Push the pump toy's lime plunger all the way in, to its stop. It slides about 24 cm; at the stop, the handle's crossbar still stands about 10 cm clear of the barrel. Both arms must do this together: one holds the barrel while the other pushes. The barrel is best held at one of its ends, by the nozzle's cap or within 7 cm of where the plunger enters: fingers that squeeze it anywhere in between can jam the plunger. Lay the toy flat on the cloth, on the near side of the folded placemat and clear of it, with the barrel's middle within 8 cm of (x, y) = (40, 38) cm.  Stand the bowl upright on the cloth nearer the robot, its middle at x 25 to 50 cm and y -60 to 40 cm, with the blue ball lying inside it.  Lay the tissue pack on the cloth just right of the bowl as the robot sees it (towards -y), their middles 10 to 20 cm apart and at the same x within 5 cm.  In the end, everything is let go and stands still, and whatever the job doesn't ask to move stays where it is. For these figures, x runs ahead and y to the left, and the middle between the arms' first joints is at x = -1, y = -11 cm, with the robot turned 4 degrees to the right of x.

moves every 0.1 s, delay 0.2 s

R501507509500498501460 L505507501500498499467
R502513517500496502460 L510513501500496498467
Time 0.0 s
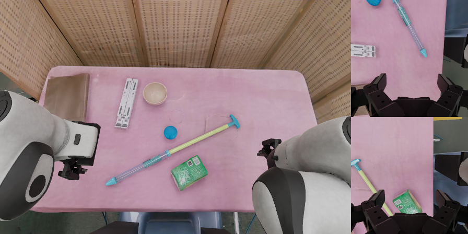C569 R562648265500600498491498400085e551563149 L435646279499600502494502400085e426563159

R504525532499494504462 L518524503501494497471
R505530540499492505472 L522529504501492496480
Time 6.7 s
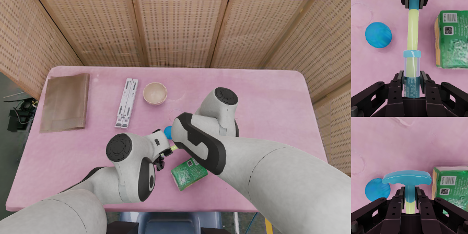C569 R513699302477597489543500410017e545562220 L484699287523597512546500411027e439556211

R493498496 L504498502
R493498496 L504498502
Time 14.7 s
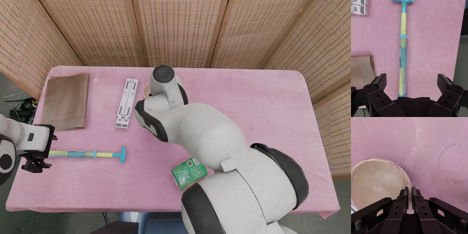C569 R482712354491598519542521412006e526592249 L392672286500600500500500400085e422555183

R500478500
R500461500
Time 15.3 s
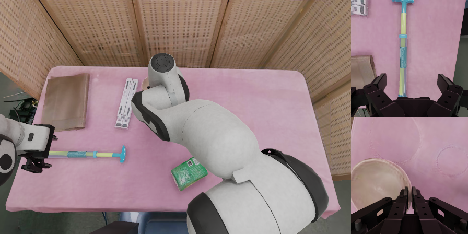C569 R482694354491598519542521412006e529585244 L392672286500600500500500400085e422555183

R500497499
hold
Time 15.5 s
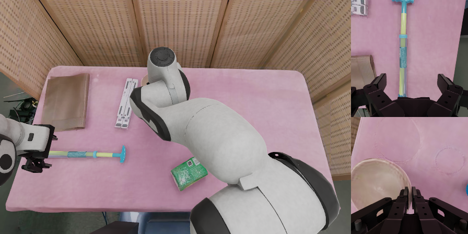C569 R482692354491598519542521412005e529583243 L392672286500600500500500400085e422555183

hold
hold
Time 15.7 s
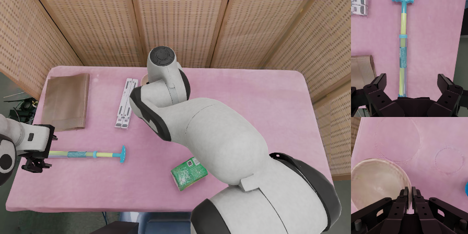C569 R482692354491598518542520412005e529583243 L392672286500600500500500400085e422555183

hold
hold
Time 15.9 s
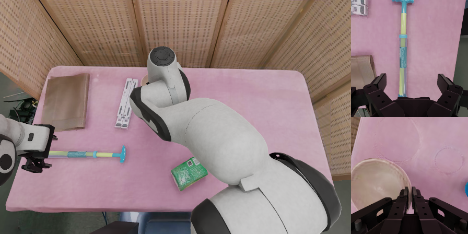C569 R482691354491598519542521412005e529583242 L392672286500600500500500400085e422555183

hold
R500500487500495500494
R500500475500491500494
R501500454500485500494
R502499444500481500494
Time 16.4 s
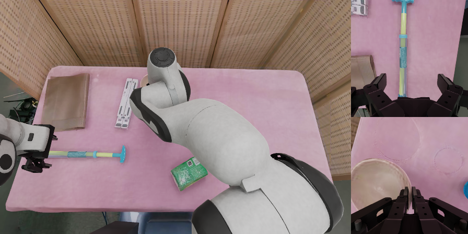C569 R482692349490598518548520415005e531580240 L392672286500600500500500400085e422555183

R503500435500479501494
R504499434500478501494
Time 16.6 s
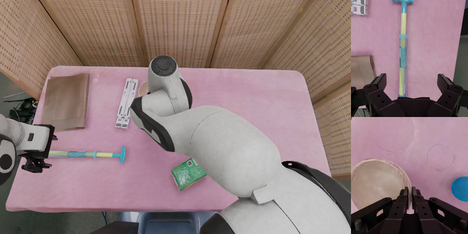C569 R482692338488598516560520423005e533574235 L392672286500600500500500400085e422555183

R504500434500478501494
R502499434500478501494
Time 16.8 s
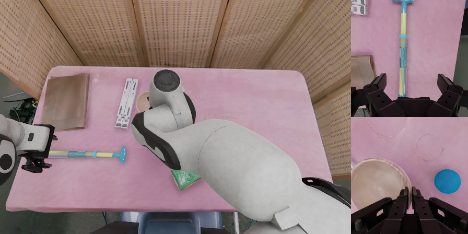C569 R482691324486598514572520434005e536569228 L392672286500600500500500400085e422555183

R501499435500478501494
R503499434500478501494
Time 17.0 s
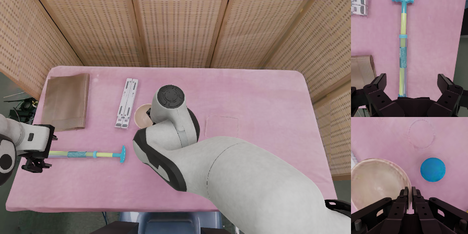C569 R482691310483598511582520447005e539564221 L392672286500600500500500400085e422555183

R503507443500480501494
R502516451500483501494
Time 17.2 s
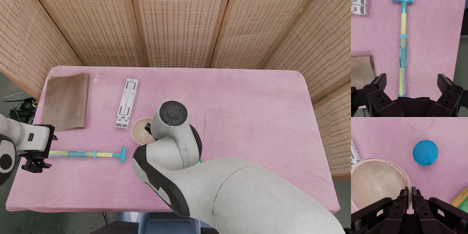C569 R482691297482598508590520462005e540560213 L392672286500600500500500400085e422555183

R501532475500491501494
R501541491
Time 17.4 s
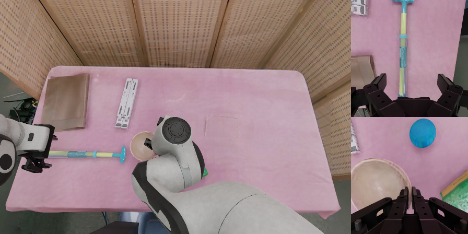C569 R483694286481598505595520474005e540559209 L392672286500600500500500400085e422555183

R500538502
R499529503
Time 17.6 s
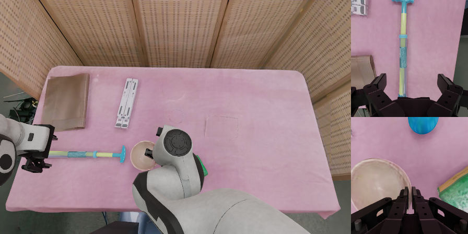C569 R483702283480598505595521476005e539561213 L392672286500600500500500400085e422555183

R499513503
R499510501
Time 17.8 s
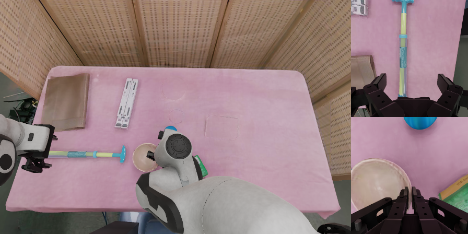C569 R483709283480598505595521476005e538563219 L392672286500600500500500400085e422555183

R500506500500500500526
R500503501500500500526
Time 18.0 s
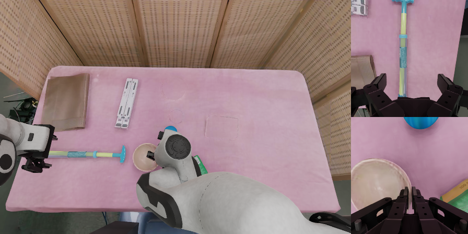C569 R483711283480598505595521476005e537564221 L392672286500600500500500400085e422555183

R500500501500501500524
R500500501500501500516
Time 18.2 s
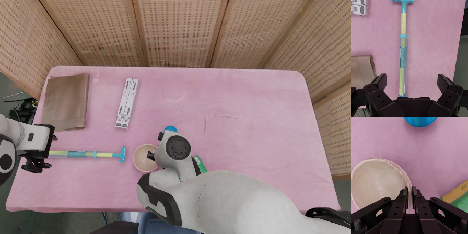C569 R483711283480598505595521476016e537565222 L392672286500600500500500400085e422555183

R501501500499500500507
hold
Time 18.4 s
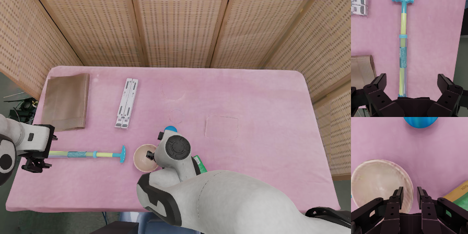C569 R483711283480598505595521475032e537565222 L392672286500600500500500400085e422555183

hold
hold
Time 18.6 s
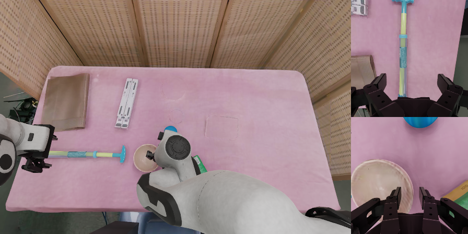C569 R483711283480598505595521476032e537565222 L392672286500600500500500400085e422555183

hold
hold
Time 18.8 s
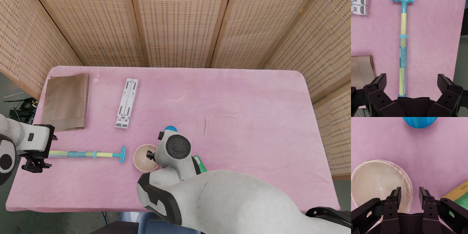C569 R483711284480598505595521476032e537565222 L392672286500600500500500400085e422555183

hold
hold
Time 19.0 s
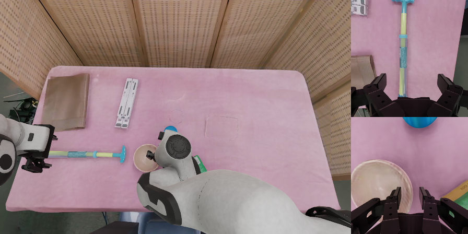C569 R483712283480598505595521476032e537565222 L392672286500600500500500400085e422555183

R502489500
R504478499
R510466510500500497540
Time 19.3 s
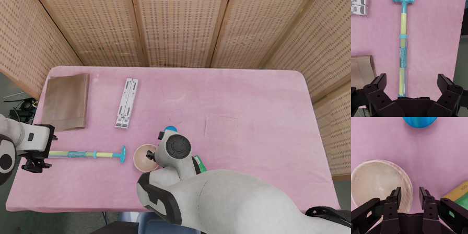C569 R483711284480598505595521475032e538564221 L392672286500600500500500400085e422555183

R515464520499500495540
R517478542498500492540
